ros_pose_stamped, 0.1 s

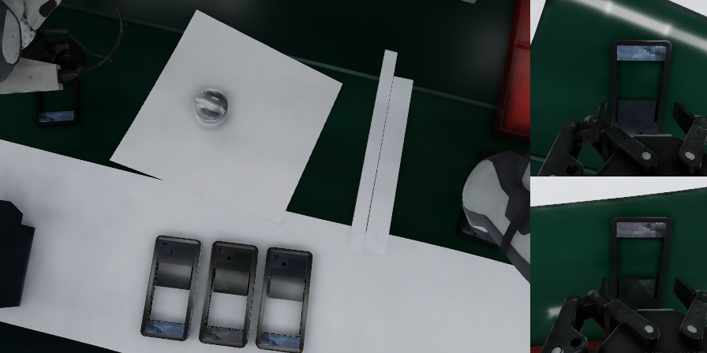R 589 -364 21, 0 0 -100, 12 99 0, 88. L 612 448 21, -4 -2 -100, -32 95 0, 88. Camera 346 -15 898, 20 5 -98, 24 -97 0
right_pose: {position: {x: 0.5895, y: -0.3644, z: 0.0209}, orientation: {x: -0.062, y: -0.998, z: -0.002, w: 0.001}}
right_gripper: {position: 0.0884}
left_pose: {position: {x: 0.6119, y: 0.4478, z: 0.0210}, orientation: {x: 0.162, y: -0.987, z: 0.005, w: 0.021}}
left_gripper: {position: 0.0883}

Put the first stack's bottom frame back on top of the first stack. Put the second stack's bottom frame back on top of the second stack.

right_pose: {position: {x: 0.5933, y: -0.3654, z: 0.0085}, orientation: {x: -0.062, y: -0.998, z: -0.001, w: 0.000}}
left_pose: {position: {x: 0.6139, y: 0.4491, z: 0.0095}, orientation: {x: 0.162, y: -0.987, z: 0.004, w: 0.020}}
left_gripper: {position: 0.0884}
